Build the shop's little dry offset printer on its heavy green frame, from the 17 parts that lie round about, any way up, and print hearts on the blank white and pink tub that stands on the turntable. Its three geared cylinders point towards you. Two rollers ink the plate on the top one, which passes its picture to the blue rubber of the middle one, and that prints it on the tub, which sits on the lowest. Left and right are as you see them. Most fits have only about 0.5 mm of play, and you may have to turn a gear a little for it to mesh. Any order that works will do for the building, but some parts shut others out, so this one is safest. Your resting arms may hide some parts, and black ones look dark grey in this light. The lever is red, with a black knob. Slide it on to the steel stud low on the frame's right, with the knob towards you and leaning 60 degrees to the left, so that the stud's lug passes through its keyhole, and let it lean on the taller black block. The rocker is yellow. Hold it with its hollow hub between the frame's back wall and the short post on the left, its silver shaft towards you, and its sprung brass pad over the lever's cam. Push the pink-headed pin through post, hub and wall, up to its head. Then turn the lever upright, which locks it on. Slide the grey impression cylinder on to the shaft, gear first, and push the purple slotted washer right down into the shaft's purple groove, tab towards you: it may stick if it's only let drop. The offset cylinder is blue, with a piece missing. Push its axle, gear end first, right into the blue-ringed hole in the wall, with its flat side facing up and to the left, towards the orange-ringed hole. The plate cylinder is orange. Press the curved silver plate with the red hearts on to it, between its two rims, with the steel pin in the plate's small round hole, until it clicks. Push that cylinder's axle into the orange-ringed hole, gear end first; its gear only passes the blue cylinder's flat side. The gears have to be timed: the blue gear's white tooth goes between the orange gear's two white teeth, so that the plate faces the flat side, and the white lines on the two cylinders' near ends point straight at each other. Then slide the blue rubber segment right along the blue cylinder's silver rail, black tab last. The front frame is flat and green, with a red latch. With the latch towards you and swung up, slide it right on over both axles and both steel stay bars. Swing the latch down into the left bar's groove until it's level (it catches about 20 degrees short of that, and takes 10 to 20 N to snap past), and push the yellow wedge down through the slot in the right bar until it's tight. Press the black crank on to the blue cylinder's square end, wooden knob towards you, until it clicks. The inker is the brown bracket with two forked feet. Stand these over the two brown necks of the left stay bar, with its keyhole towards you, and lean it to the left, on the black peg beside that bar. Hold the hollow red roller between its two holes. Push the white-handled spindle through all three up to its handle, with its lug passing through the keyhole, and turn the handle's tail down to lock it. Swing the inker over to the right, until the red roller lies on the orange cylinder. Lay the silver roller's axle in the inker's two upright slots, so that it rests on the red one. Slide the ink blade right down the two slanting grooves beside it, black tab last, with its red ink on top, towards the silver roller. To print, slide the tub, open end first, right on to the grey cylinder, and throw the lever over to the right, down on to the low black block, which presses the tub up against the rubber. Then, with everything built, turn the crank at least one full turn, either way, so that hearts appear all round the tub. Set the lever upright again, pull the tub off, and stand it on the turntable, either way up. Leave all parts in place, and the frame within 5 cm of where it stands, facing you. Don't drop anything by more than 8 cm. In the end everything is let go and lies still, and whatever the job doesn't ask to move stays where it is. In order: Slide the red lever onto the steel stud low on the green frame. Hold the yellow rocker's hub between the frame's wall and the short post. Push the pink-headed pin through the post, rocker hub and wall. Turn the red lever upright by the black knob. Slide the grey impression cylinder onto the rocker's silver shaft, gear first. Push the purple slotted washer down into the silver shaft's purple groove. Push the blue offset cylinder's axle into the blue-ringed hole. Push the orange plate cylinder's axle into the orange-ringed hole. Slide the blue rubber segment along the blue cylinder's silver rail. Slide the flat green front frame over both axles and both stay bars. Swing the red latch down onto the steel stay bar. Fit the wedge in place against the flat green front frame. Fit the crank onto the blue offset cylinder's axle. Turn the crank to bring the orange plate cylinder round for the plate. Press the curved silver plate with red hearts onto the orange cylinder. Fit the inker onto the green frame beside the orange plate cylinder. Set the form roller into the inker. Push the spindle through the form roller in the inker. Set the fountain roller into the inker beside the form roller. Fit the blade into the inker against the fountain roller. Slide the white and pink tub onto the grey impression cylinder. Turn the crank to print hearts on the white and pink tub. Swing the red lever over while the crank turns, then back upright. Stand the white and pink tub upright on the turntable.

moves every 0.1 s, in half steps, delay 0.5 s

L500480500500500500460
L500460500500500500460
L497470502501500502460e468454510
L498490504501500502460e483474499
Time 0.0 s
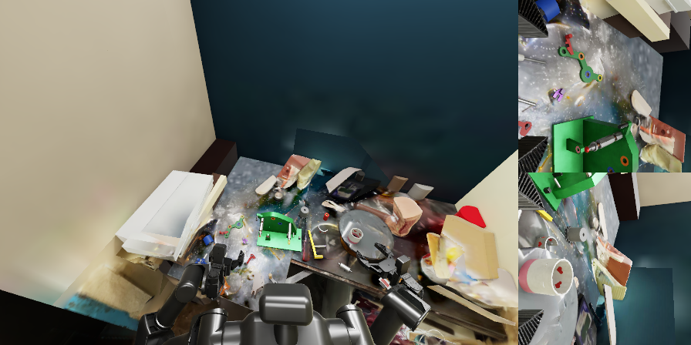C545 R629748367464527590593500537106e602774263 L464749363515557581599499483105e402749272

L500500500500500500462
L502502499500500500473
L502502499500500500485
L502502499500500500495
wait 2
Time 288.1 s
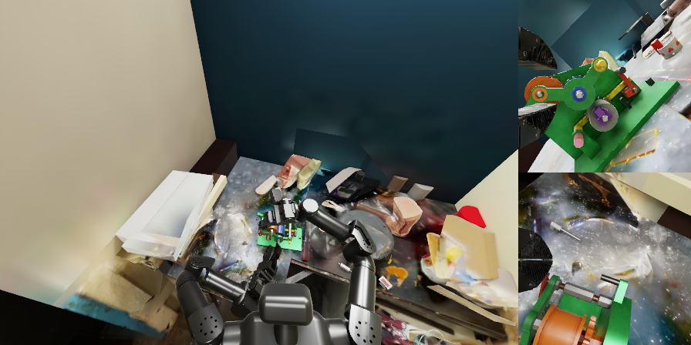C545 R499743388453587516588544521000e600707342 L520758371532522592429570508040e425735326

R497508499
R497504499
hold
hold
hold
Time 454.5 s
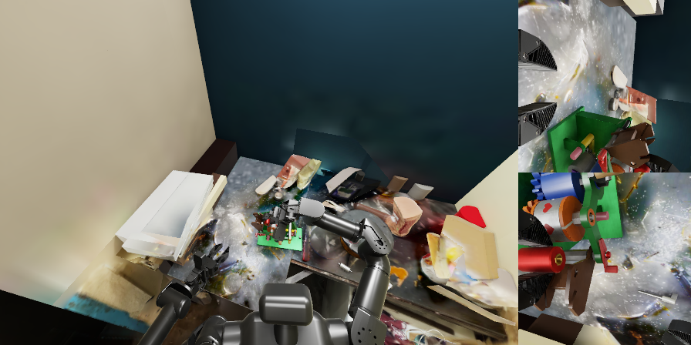C545 R510745400460586533412454514030e609695337 L451772373539531587592493461037e398731239

L506526459500494500500e504496488
L501512483e502498496
L500506496
hold
hold
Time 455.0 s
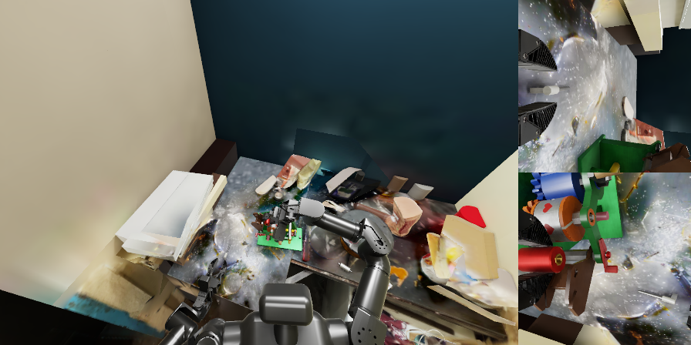C545 R510745400460586533412454514030e609695337 L448787359521527594598500478037e400729234

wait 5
L502502511
L504506523
L506506526
L505506525
L503504512
L503504512
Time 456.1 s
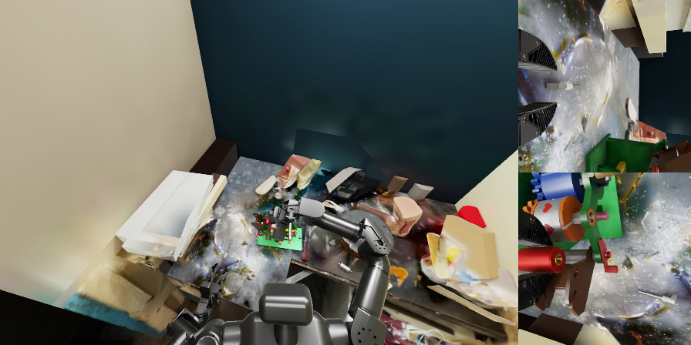C545 R510745400460586533412454514030e609695337 L448789358520527594598500479037e400729234

L504506514
L503504517
L504504514
L504504514
L503504512
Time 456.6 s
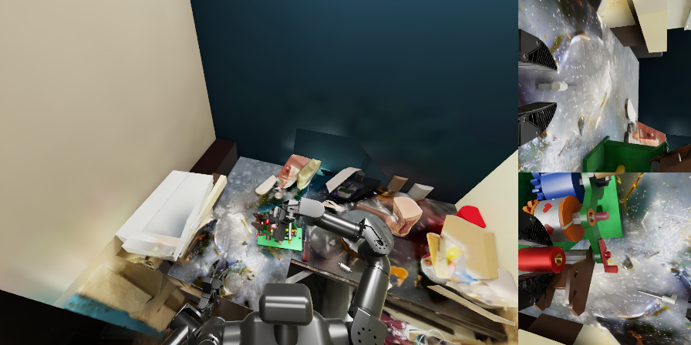C545 R510745400460586533412454514030e609695337 L449790363520527594598500479037e400733237

L503504512
L503504510
L502504508
L501504509
L501504509
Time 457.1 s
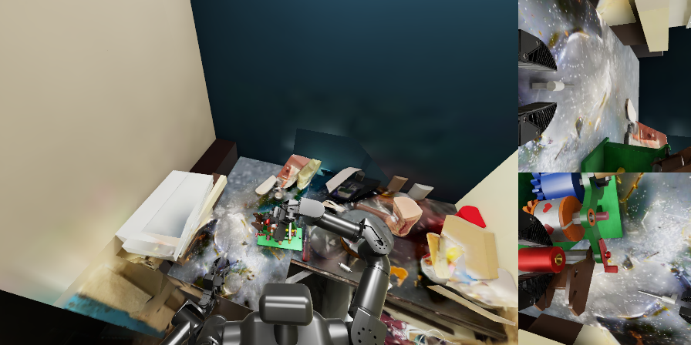C545 R510745400460586533412454514030e609695337 L450791366520527594598500479037e400735240

L501502506
L503504505
L501504506
L501504506
L501504506
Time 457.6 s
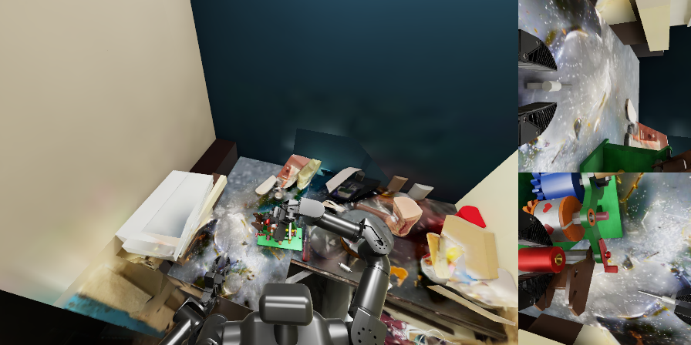C545 R510745400460586533412454514030e609695337 L450791369520527594598501479037e400737241

L501504506
L501502506
L501502506
L501504506
L502504503
